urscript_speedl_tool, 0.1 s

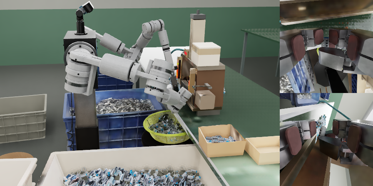R 202 685 1903, 7 14 99, -26 -95 16, 51. L 240 684 1896, 25 96 -15, -6 -14 -99, 17. Camera 769, 0 34 94, 100 0 0

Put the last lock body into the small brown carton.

speedl(in_tool([0.005, 0.004, 0.000, 0.00, 0.00, 0.00]), a=5) # right
rq_move(151) # right
speedl(in_tool([0.000, 0.000, 0.000, 0.00, 0.00, 0.00]), a=5) # left
rq_move(214) # left
